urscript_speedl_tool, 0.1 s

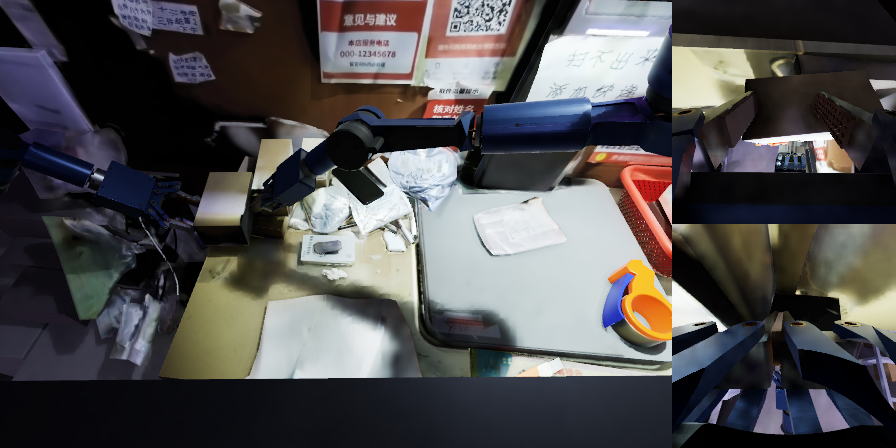R -175 546 464, -69 72 10, 0 14 -99, 0. L -313 561 445, 71 70 9, -1 -11 99, 59. Base. Head 0 53. Camera 653, 0 80 60, 100 0 0

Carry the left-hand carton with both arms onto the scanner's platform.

speedl(in_tool([0.000, 0.000, 0.000, 0.00, 0.00, 0.00]), a=5) # right
rq_move(255) # right
speedl(in_tool([-0.010, 0.002, -0.005, 0.00, 0.00, 0.00]), a=5) # left
rq_move(53) # left
set_base([0.000, 0.000, 0.00])
set_head([0.00, 0.00])
